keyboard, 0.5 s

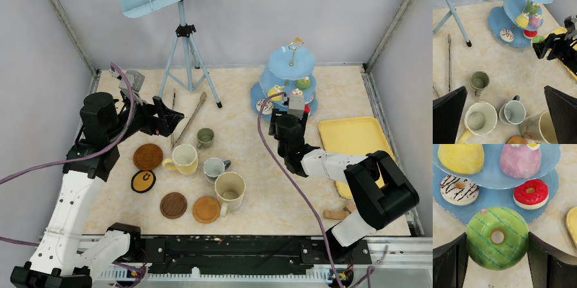R 207 843 563, 17 32 93, 98 -4 -17, 60. L -148 625 452, 63 25 74, 77 -37 -53, 89. Camera 950, -3 87 49, 100 4 0

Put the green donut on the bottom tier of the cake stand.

R> d3 f26 w27 k2 x4
